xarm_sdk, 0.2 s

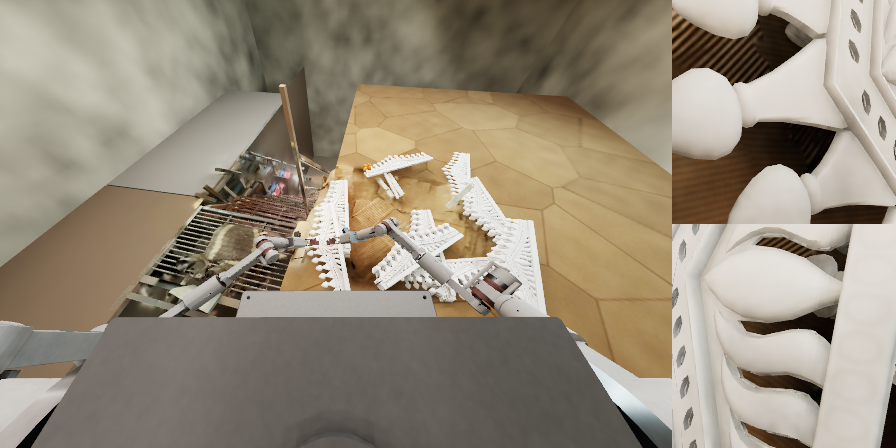R 585 9 144, 30 53 -79, 31 -84 -44, 78. L 579 125 142, 43 -43 -80, -9 -90 43, 78. Base. Camera 114 -1 955, 59 0 -81, 0 -100 0
right.set_servo_cartesian([585.4, 9.0, 143.9, -150.9, -24.6, 7.3])
right.set_gripper_position(849)
left.set_servo_cartesian([578.5, 125.2, 142.0, 151.5, -25.0, 7.1])
left.set_gripper_position(850)
base.move(0.0, 0.0, 0.0)

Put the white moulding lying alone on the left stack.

right.set_servo_cartesian([585.4, 9.2, 143.7, -150.8, -24.5, 7.2])
right.set_gripper_position(827)
left.set_servo_cartesian([578.6, 125.2, 141.4, 151.6, -25.0, 7.1])
base.move(9.3, 4.6, 0.0)
